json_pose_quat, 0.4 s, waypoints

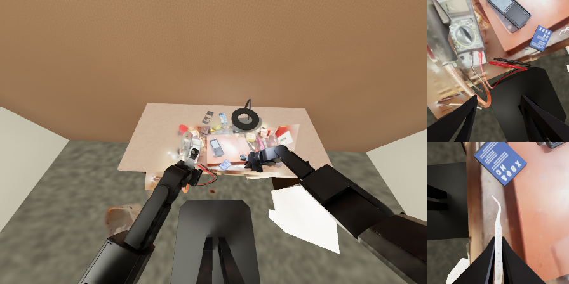R 441 -170 15, 2 43 -90, 100 -7 -1, 9. L 380 114 128, 38 -18 -91, -43 -90 0, 61. Base. Camera 217 25 683, 50 -1 -87, 0 -100 1
{"right": {"position": [0.441, -0.170, 0.015], "rotation": [0.154, -0.716, -0.663, -0.156], "gripper": 0.009}, "left": {"position": [0.380, 0.114, 0.128], "rotation": [0.045, 0.952, -0.215, 0.211], "gripper": 0.061}, "base": [0.000, 0.000, 0.000]}

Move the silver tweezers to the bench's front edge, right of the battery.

{"right": {"position": [0.445, -0.169, 0.017], "rotation": [0.152, -0.715, -0.664, -0.157], "gripper": 0.002}, "base": [0.000, 0.000, -0.001]}
